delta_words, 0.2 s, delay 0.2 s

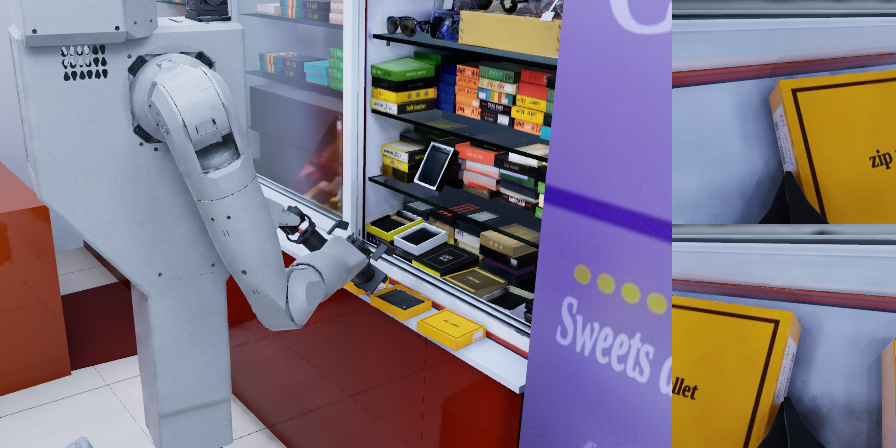R 102 868 1876, 31 73 61, 70 26 -66, 0. L 21 863 1993, 69 72 6, 35 -26 -90, 0. Base. Camera 883, 0 34 94, 100 0 0

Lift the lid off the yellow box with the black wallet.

R left 2 up 22 near 2 tipaway 1 ccw 1 tipleft 1 L left 3 up 17 near 1 tipnear 1 cw 1 B500500500
